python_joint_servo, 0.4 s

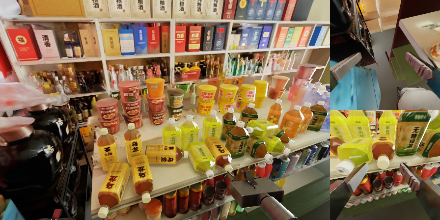R joints 108 -75 37 106 -35 -61 -118, 513 -311 76, 95 9 -31, 9 -100 0, 54. L joints -80 -90 106 -97 22 43 -25, 505 436 -160, 73 2 -68, 1 -100 -2, 78. Torso joints 254. Base. Camera 68 0 604, 89 -4 -46, -4 -100 0
right.servo_j([1.890, -1.305, 0.638, 1.850, -0.617, -1.056, -2.065])
right.gripper.move(0.054)
left.servo_j([-1.393, -1.572, 1.857, -1.697, 0.388, 0.755, -0.436])
left.gripper.move(0.078)
torso.move(0.254)
base.move(0.000, 0.000, 0.000)

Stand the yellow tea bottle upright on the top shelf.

right.servo_j([1.947, -1.334, 0.645, 1.692, -0.613, -0.966, -2.011])
right.gripper.move(0.044)
